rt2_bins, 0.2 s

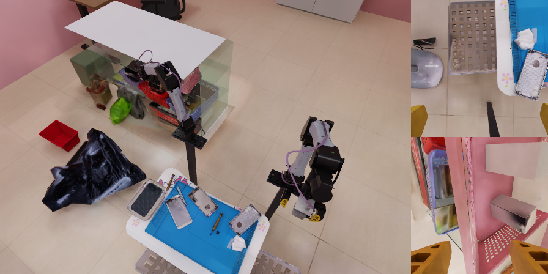R -237 -670 105, -66 2 -75, -75 -2 66, 50. L 274 355 300, 45 0 -89, -1 -100 -1, 94. Camera 719 213 1182, -52 -30 -80, -49 87 0

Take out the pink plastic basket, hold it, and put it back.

0 121 128 120 128 128 127 120 128 128 128 128 128 128 0
